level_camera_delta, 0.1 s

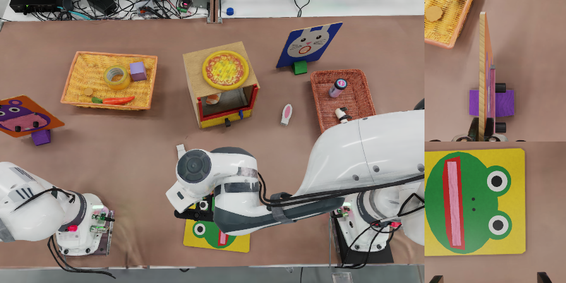R -37 832 134, 0 100 1, -100 0 9, 84. L -766 778 434, 24 97 6, 27 0 -96, 5. Camera 1034, -1 94 35, 100 1 0

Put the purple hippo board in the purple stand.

R500500500500500500501 L500503499500500501495
